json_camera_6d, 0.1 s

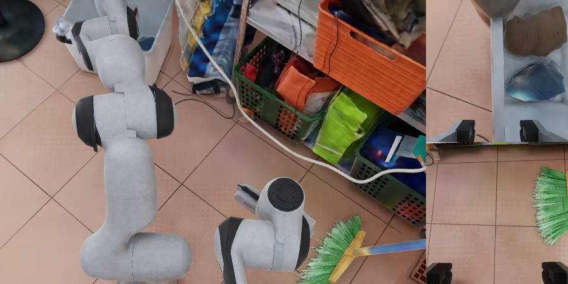R 139 192 1173, 0 33 94, 80 56 -20, 78. L -280 -301 1553, 3 40 92, 28 -88 38, 39. Camera 1457, 0 -47 -88
{"right": {"position": [0.139, 0.192, 1.173], "rotation": [0.598, -0.757, 0.262, 0.802, 0.563, -0.201], "gripper": 0.078}, "left": {"position": [-0.280, -0.301, 1.553], "rotation": [-0.961, -0.242, 0.135, 0.276, -0.884, 0.376], "gripper": 0.039}}

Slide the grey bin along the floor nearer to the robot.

{"right": {"position": [0.139, 0.192, 1.173], "rotation": [0.598, -0.757, 0.262, 0.801, 0.563, -0.202], "gripper": 0.078}, "left": {"position": [-0.280, -0.300, 1.555], "rotation": [-0.961, -0.243, 0.134, 0.276, -0.886, 0.373], "gripper": 0.040}}
